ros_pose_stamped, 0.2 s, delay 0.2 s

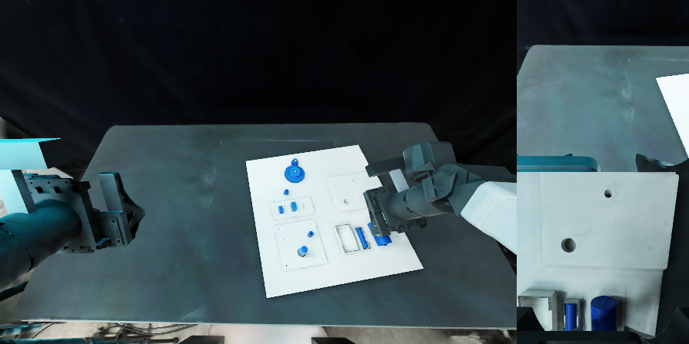R 362 -280 49, 18 4 -98, 21 -98 0, 48. L 338 258 233, 75 2 -67, 2 -100 -1, 74. Camera 232 14 552, 51 3 -86, 1 -100 -2
right_pose: {position: {x: 0.3618, y: -0.2805, z: 0.0487}, orientation: {x: -0.990, y: -0.105, z: -0.093, w: 0.009}}
right_gripper: {position: 0.0481}
left_pose: {position: {x: 0.3378, y: 0.2580, z: 0.2326}, orientation: {x: -0.913, y: -0.009, z: -0.409, w: 0.008}}
left_gripper: {position: 0.0740}

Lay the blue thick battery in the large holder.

right_pose: {position: {x: 0.3637, y: -0.2808, z: 0.0393}, orientation: {x: -0.990, y: -0.110, z: -0.088, w: 0.009}}
right_gripper: {position: 0.0476}
left_pose: {position: {x: 0.3378, y: 0.2580, z: 0.2326}, orientation: {x: -0.913, y: -0.009, z: -0.408, w: 0.007}}
